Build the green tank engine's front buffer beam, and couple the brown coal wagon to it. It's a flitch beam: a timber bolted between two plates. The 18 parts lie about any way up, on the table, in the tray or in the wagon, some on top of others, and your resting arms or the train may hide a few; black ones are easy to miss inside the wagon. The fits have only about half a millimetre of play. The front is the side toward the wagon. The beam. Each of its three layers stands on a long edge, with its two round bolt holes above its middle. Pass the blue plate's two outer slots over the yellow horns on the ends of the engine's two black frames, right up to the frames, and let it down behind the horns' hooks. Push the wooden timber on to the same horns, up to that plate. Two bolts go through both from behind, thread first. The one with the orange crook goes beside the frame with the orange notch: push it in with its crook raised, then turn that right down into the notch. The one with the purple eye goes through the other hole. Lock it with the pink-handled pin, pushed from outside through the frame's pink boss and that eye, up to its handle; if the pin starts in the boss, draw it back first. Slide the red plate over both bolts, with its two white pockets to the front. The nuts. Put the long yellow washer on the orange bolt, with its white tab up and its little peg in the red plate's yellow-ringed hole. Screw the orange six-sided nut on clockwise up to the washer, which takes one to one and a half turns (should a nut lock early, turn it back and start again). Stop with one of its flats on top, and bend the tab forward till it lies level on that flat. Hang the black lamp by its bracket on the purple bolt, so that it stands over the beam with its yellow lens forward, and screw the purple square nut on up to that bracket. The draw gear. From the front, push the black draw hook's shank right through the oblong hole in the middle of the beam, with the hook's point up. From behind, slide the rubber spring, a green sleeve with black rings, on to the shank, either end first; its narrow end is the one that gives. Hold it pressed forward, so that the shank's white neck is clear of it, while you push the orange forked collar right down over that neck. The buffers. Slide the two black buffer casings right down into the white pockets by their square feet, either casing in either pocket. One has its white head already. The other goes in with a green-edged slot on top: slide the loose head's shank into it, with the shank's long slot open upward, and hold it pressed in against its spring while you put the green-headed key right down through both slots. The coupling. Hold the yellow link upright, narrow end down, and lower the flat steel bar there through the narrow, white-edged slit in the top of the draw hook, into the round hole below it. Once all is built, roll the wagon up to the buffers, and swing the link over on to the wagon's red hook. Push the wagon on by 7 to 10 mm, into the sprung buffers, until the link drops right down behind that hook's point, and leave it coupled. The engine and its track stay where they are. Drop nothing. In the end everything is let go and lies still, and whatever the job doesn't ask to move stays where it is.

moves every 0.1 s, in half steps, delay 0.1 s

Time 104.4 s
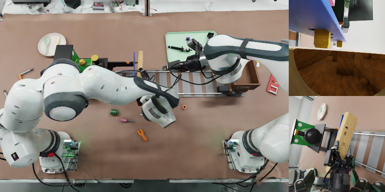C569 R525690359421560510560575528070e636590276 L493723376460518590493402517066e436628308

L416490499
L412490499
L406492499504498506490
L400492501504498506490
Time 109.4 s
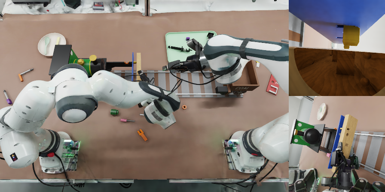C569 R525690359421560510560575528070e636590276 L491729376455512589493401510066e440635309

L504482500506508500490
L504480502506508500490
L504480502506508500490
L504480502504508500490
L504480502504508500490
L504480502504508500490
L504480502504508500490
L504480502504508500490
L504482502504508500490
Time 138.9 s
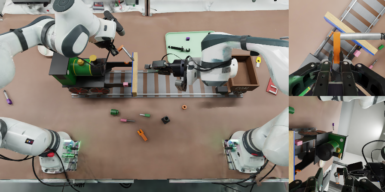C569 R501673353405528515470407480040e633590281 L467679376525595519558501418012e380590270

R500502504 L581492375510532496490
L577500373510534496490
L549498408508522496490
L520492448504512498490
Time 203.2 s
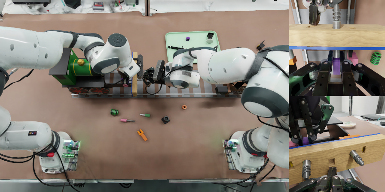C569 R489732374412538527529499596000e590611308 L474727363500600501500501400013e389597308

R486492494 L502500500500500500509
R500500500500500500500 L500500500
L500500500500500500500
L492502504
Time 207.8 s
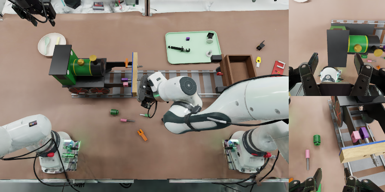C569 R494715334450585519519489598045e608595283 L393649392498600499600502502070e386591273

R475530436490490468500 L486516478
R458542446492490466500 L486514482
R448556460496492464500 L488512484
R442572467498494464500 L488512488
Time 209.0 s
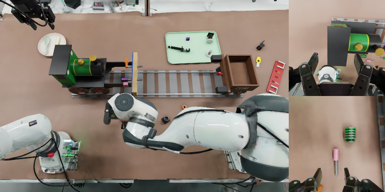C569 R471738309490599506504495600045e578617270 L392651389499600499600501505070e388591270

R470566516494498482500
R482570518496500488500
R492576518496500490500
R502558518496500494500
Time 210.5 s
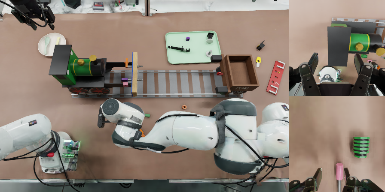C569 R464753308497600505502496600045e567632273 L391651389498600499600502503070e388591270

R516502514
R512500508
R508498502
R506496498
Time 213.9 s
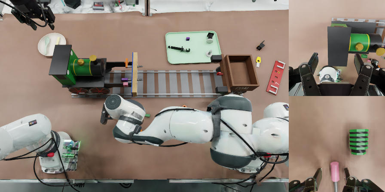C569 R467759311499600499507501600045e565634277 L391651389498600499600502503070e388591270

R500510506
R502508504
R504504502
hold
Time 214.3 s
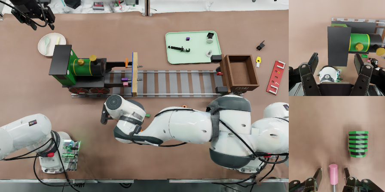C569 R466760312498600500506500600045e565635276 L391651389498600499600502503070e388591270

hold
hold
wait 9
R502496498500500500460
R502498498500500500460
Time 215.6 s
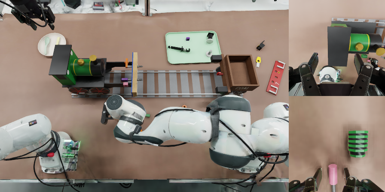C569 R466761312498600500505500600045e565635276 L391651389498600499600502503070e388591270

R502498498500500500460
R502498500500500500469
R502498498500500500484
R502498498500500500485
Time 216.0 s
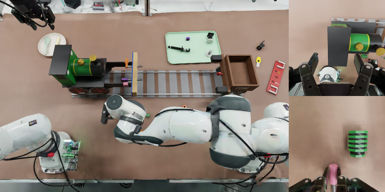C569 R466760312498600500505500600016e565635276 L391651389499600499600502503070e388591270

R502498498500500500485
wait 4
R500472498
R500446498
R500412500
R506386502
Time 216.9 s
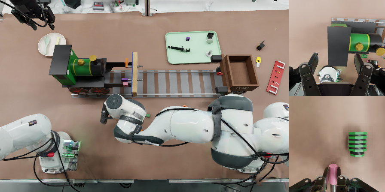C569 R466757311497600500506501600016e566632276 L391651389499600499600501503070e388591270

R512364506502498496490
R518350510502494494490
R522344516504474494490
R522344520506456494490
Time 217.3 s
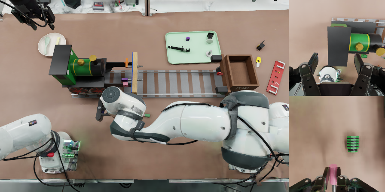C569 R465737311495600498503502600016e572624277 L391651389499600499600501503070e388591270

R524352528508430494490
R524362534508412494490e548450536
R522390542508400494490e536464542
R516414548508394496490
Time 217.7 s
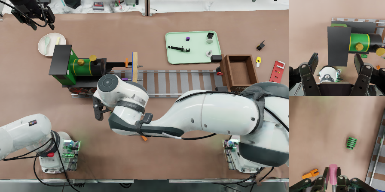C569 R468715312496600498468501595016e580614279 L391651389499600499600501503070e388591270

R512448554508392496490
R509476558508390496490
R508510554510390494490
R508532552510390494490
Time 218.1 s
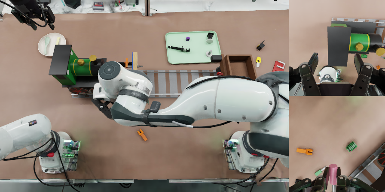C569 R470706317496600497421499561016e584610284 L391651389499600499600501503070e388591270

R506566548510394494490
R504596546508398496490
R498608554508430496490
R495610562508460496490
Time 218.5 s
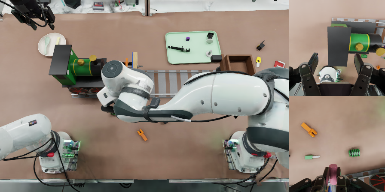C569 R472714321498600497401499511016e584611288 L391651389499600499600501503070e388591270

R491576572508482498490e466542540
R487544578508492498490e474536542
R487518564506498498490
R486502550
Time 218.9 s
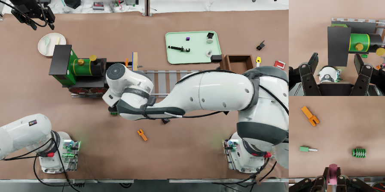C569 R474725327499600498400499498016e580615291 L391651389499600499600501503070e388591270

R482498536
R482502528506500498490
R484504524506500498490
R486506522
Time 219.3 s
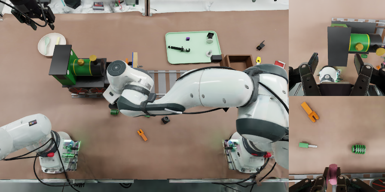C569 R473725330499600498400499498015e580615293 L391651389499600499600501503070e388591270

R486504524
R486504524
R486502524
R486502522
R486502522
R486502522
R486502522
R486502522
R486504520
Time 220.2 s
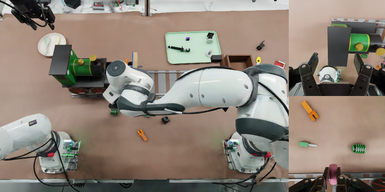C569 R473725331499600499400499497016e580615293 L391651389499600499600501503070e388591270

R490504512
R494504506
hold
hold
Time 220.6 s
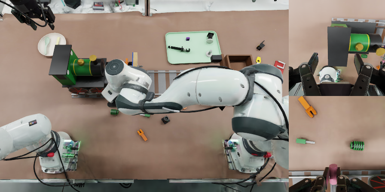C569 R471726333499600500400499497016e579617294 L391651389499600499600501503070e388591270

R502496498
R502496498
hold
hold
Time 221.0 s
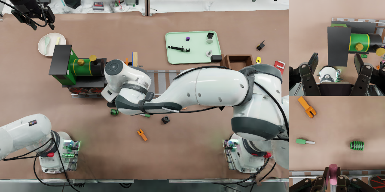C569 R471725333499600500400499498016e579617294 L391651389499600499600501503070e388591270

hold
R502500504508502498490
R502500510516500498490
R500500508514500498490
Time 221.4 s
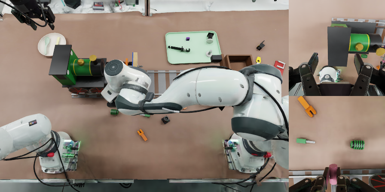C569 R472725334500600502400500499016e579617294 L391651389499600499600501503070e388591270

R498500500510500500490
hold
hold
R500502504
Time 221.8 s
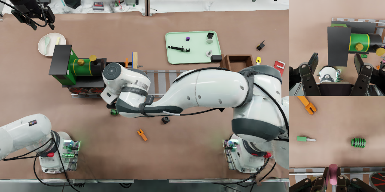C569 R472725334501600506400501499016e578617293 L391651389499600499600501503070e388591270

R500502504
hold
hold
hold
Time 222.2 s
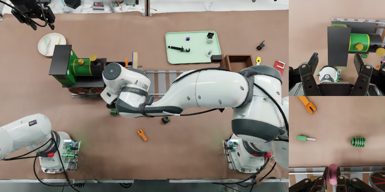C569 R472725334501600506400501499016e578617293 L391651389499600499600501503070e388591270

hold
R502504498
R502502498
hold
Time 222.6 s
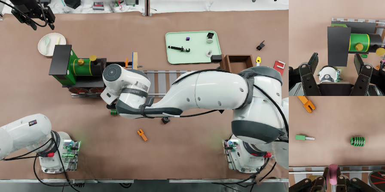C569 R471725334500600508400501499016e578617292 L391651389499600499600501503070e388591270

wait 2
R502498506
R502498510498502498490
R502498516
R500496518496502498490
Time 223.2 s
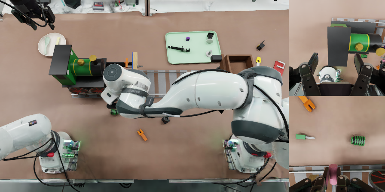C569 R472725335501600508400501499016e578617292 L391651389499600499600501503070e388591270

R500496514
R498498510
R496498504494500498490
R496498504494500498490
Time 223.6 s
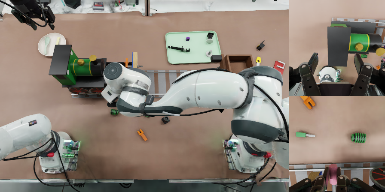C569 R472725337501600509400501500016e578617292 L391651389499600499600501503070e388591270

R496498504494500498490
R496498504494500498490
R496498504494500498490
R496498504
R496500504
hold
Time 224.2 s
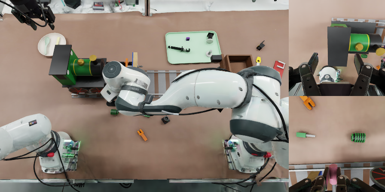C569 R472725338502600507400501501016e578618293 L391651389499600499600501503070e388591270

hold
R500500494
R500500490
R500500488
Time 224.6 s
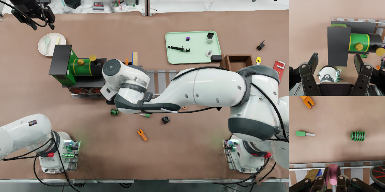C569 R471725339502600507400502501016e577619294 L391651389499600499600501503070e388591270

R500500488
R500500490
R500500490
R500500490
R500500490
R500500492
R500500492
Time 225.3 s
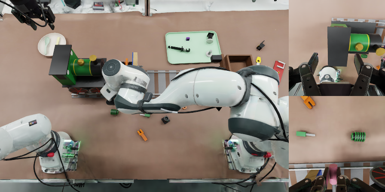C569 R472725338502600507400502501016e577619294 L391651389499600499600501503070e388591270

R500500492
R500500492
R500500492
R500500494
R500500494
R500500502
R500500510
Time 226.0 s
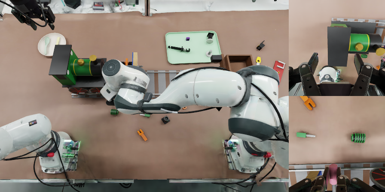C569 R471725338502600506400502500016e577619294 L391651389499600499600501503070e388591270

R502500520
R504500530
R504500536
R504498536
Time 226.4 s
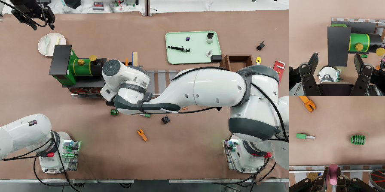C569 R471725337502600504400502499016e577619294 L391651389499600499600501503070e388591270

R504500542
R504500548
R504500550
R500500500500500500490
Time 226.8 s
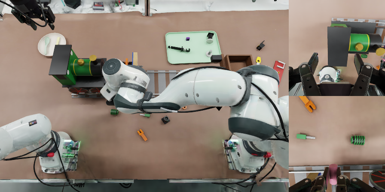C569 R471725337502600503400502499016e577619294 L391651389499600499600501503070e388591270

hold
hold
R502500508
R504498516
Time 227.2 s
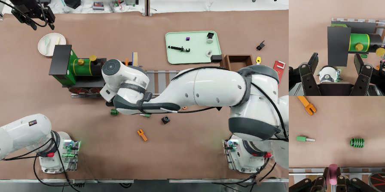C569 R471725335501600502400501498016e577619294 L391651389499600499600501503070e388591270

R506498516
R504498514
R504498512
R504498510
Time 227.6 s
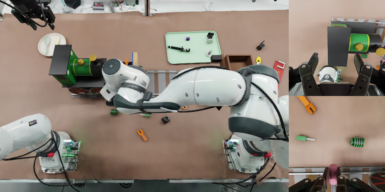C569 R471725335501600502400501499016e577619294 L391651389499600499600501504070e388591270

R504498510
R504500512508502498490
R506500512512504498490
R508500516516506498490
R508500520518506496490
R508500526518508498490
R508500530516506498490
R506500532514506498490
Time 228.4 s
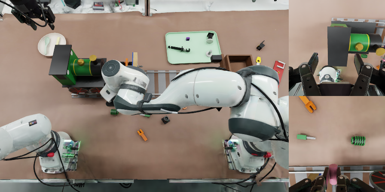C569 R471725336502600505400502499016e577619294 L391651389499600499600501503070e388591270

R506500534512506498490
R504502534512506498490
R504502534512504500490
R504502538512504498490
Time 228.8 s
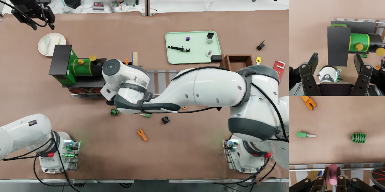C569 R472725338502600506400502500016e577619294 L391651389499600499600501503070e388591270

R504502542512504498490
R504502542510504498490
R504502544510504498490
R504502548510504498490
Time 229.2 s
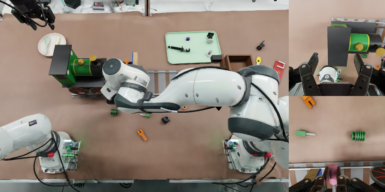C569 R472725339502600506400502500016e577619294 L391651389499600499600501504070e388591270

R504502548510502498490
R504502548510502496490
R506502550510502496490
R506502548508502496490
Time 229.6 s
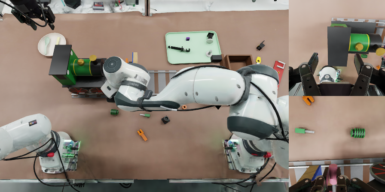C569 R472725341501600507400501501016e577619295 L391651389499600499600501504070e388591270

R506502548508500496490
R506500548508500496490
R506500544508500496490
R506500544508500496490
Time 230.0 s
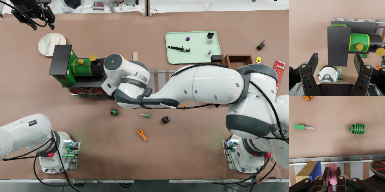C569 R472725345501600507400501501016e577620296 L391651389499600499600501504070e388591270

R506500544508500496490
R506500542508500496490
R506500544508502494490
R506500544508502494490
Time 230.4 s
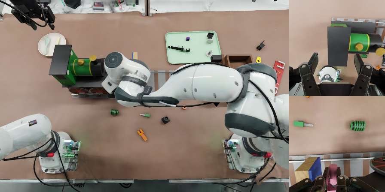C569 R472725347501600507400501501016e577620297 L391651389499600499600501504070e388591270

R506500542506500494490
R506500544506500494490
R506500544506500496490
R506500546506500496490
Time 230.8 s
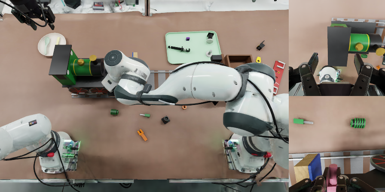C569 R472725349501600508400501501016e576621298 L391651389499600499600501504070e388591270

R506500546506502496490
R504500546506502496490
R504500546508502496490
R504500546508502498490
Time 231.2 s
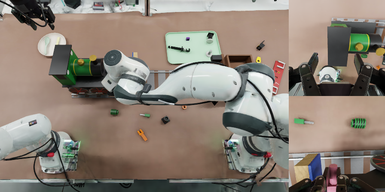C569 R472725349502600507400502501016e576622298 L391651389499600499600501504070e388591270

R504500546508502498490
R504500546508502498490
R504500546508502498490
R504500546508502498490
R506500530506502498490
R506498516502502500490
R506498516502502500516
R506498516502502500516
